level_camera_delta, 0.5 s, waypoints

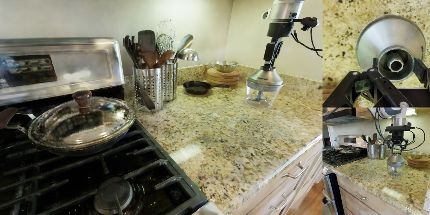R 437 153 650, 0 100 0, -70 0 -71, 57. Camera 323, 0 46 89, 100 1 0

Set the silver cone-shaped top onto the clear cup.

R500502498499500500525
